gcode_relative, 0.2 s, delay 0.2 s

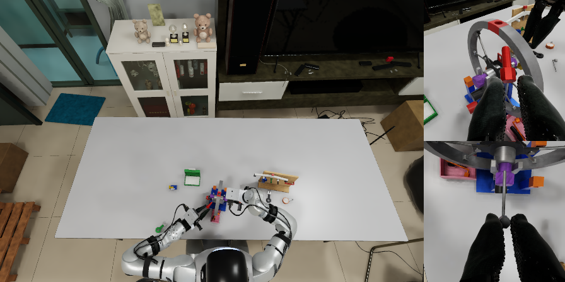R 283 -76 155, 15 39 -91, 98 -18 8, 9. L 239 62 183, 63 -76 -17, -77 -64 0, 12. Camera 28 42 1169, 49 -1 -87, -1 -100 0

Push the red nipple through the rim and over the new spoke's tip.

T1 G91 G1 X1.1 Y0.0 Z0.1 A0.0 B0.3 C-0.3 S0.0
T2 G91 G1 X0.0 Y0.0 Z0.0 A0.0 B0.0 C0.0 S0.0
